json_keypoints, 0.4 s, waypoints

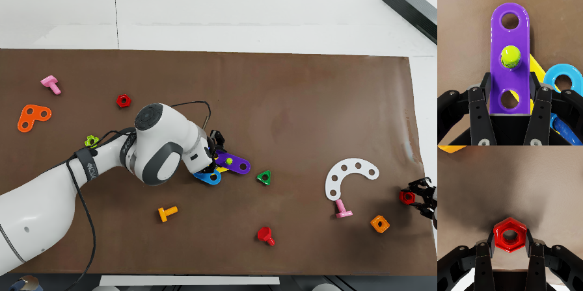R 400 -668 11, 1 -1 -100, 96 28 1, 44. L 529 -10 29, -17 -47 -86, -94 34 0, 52. Camera 459 14 760, 15 -2 -99, 0 -100 2
{"right": {"points": [398.9, -666.5, 131.0, 369.2, -676.5, 10.7, 430.9, -658.5, 11.2]}, "left": {"points": [549.9, 46.5, 132.5, 495.6, 1.8, 28.9, 562.9, -22.5, 28.8]}}

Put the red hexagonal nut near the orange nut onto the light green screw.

{"right": {"points": [398.1, -666.4, 130.0, 386.3, -669.9, 10.0, 410.0, -663.0, 10.0]}, "left": {"points": [549.9, 46.5, 130.9, 488.5, 3.5, 27.7, 569.9, -26.0, 27.8]}}
